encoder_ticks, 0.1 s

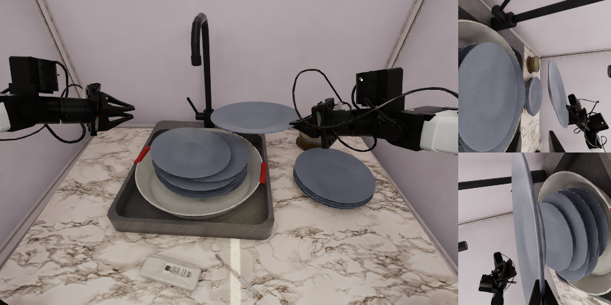R joints 21 88 67 -6 -29 82, 402 -166 256, 57 72 -40, -32 -25 -91, 3. L joints -4 92 71 -9 49 -57, 429 252 267, 54 -78 -32, 3 -36 93, 24. Camera -79 1 563, 77 -1 -64, 0 -100 2
2283,3051,2811,1981,1720,2977,3,2005,3090,2855,1943,2600,1404,24

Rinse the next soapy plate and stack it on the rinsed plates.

2162,2912,2679,2043,1673,2947,0,2000,3156,2764,1962,2578,1437,24
